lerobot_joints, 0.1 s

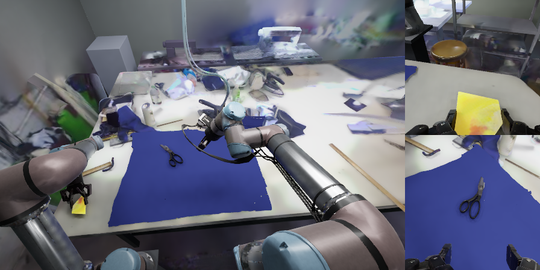R joints 97 -98 114 -126 -69 137, 466 -19 281, 27 38 -88, 81 -58 0, 75. L joints 115 -55 91 -77 -78 8, 313 652 35, -75 -13 -64, -19 98 3, 62. Camera -103 14 969, 67 -4 -74, -8 -100 -2
{"right_j1.pos": 97.4, "right_j2.pos": -98.0, "right_j3.pos": 113.7, "right_j4.pos": -126.1, "right_j5.pos": -69.5, "right_j6.pos": 137.0, "right_grip.pos": 85, "left_j1.pos": 114.7, "left_j2.pos": -54.8, "left_j3.pos": 91.1, "left_j4.pos": -76.8, "left_j5.pos": -78.2, "left_j6.pos": 8.0, "left_grip.pos": 71}

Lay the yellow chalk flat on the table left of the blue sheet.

{"right_j1.pos": 97.4, "right_j2.pos": -98.0, "right_j3.pos": 113.7, "right_j4.pos": -126.1, "right_j5.pos": -69.5, "right_j6.pos": 137.0, "right_grip.pos": 85, "left_j1.pos": 116.6, "left_j2.pos": -53.8, "left_j3.pos": 91.2, "left_j4.pos": -76.0, "left_j5.pos": -76.8, "left_j6.pos": 11.1, "left_grip.pos": 26}
